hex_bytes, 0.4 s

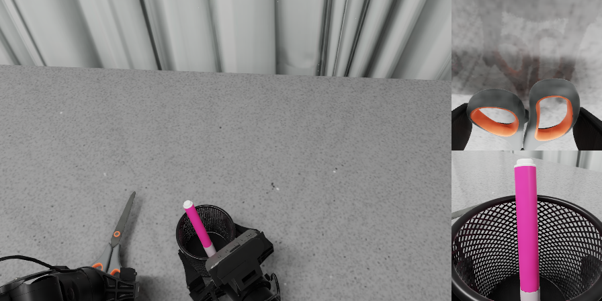R -29 608 241, -58 29 76, 80 0 60, 85. L -192 630 184, 7 91 41, -100 5 4, 76. Camera 669, 0 82 57, 100 0 0

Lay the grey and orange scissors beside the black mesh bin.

8008008008008008006598078028088108017FD66F
